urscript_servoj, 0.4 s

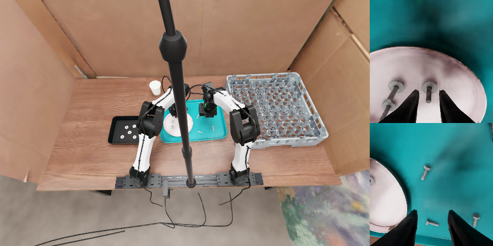R joints 19 110 82 -55 -11 21, 366 -98 83, 10 22 -97, -3 -97 -22, 33. L joints -28 130 105 -65 -2 -53, 390 55 43, 1 2 -100, 44 -90 -2, 22. Camera -187 10 989, 49 0 -87, -2 -100 -2
servoj([0.3231, 1.9149, 1.4292, -0.9596, -0.1896, 0.3717]) # right
rq_move(160) # right
servoj([-0.4913, 2.2659, 1.8302, -1.1385, -0.0270, -0.9333]) # left
rq_move(193) # left

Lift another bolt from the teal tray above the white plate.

servoj([0.3378, 2.1426, 1.7895, -1.2033, -0.0642, 0.6737]) # right
rq_move(158) # right
servoj([-0.4781, 2.2179, 1.9206, -1.2831, -0.0232, -0.8821]) # left
rq_move(164) # left
